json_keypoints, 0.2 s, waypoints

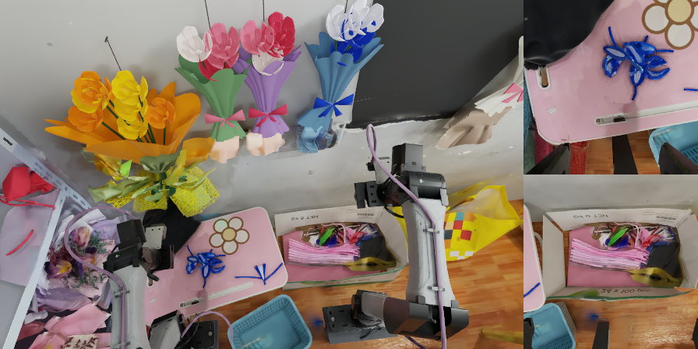R 272 -324 771, 44 -1 -90, -2 -100 0, 90. L 210 315 621, 34 -2 -94, 0 -100 2, 51. Camera -93 12 1455, 57 -3 -82, -10 -99 -3
{"right": {"points": [218.4, -323.6, 878.2, 272.9, -269.6, 770.9, 270.4, -379.2, 770.4]}, "left": {"points": [169.3, 317.2, 733.4, 210.6, 279.7, 621.4, 210.3, 350.5, 620.0]}}

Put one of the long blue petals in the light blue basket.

{"left": {"points": [179.8, 319.9, 701.3, 224.4, 288.6, 590.0, 224.3, 350.8, 589.8]}}
